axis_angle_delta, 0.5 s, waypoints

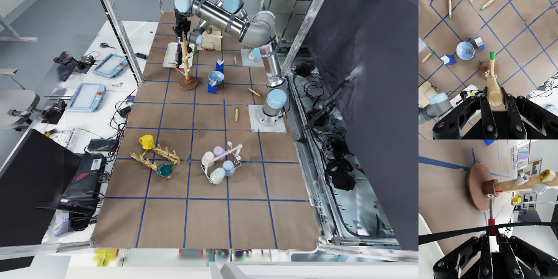R 712 -97 83, 22 82 -52, 14 50 85, 18. L 617 16 382, 0 1 -100, 64 77 1, 35. Camera 447 1137 1015, -2 -49 -87, -100 -1 3

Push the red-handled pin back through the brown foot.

right position: 0.3 2.1 -3.2; rotation: 0.57 0.71 -0.42 11.3; gripper: 0.0
left position: 0.0 0.0 0.0; rotation: 0.83 0.55 -0.08 0.1; gripper: 0.0
